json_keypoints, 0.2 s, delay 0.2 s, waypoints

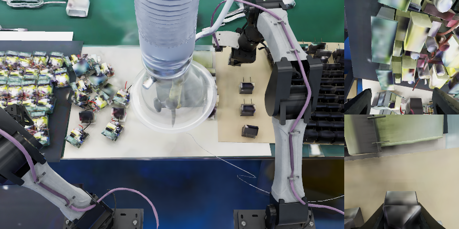R 497 -152 57, 7 20 -98, 99 -14 4, 27. L 237 449 60, 7 -31 -95, 96 29 -2, 60. Camera -86 44 909, 41 0 -91, 1 -100 0
{"right": {"points": [489.3, -175.8, 174.2, 473.9, -148.6, 56.0, 520.3, -155.0, 57.8]}, "left": {"points": [228.3, 486.7, 173.8, 275.2, 460.9, 59.2, 198.6, 437.7, 61.0]}}

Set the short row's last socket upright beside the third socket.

{"right": {"points": [494.3, -213.9, 150.5, 473.3, -189.8, 33.1, 513.5, -189.9, 32.7]}, "left": {"points": [224.7, 486.2, 156.0, 270.9, 460.5, 41.2, 194.9, 438.1, 43.0]}}
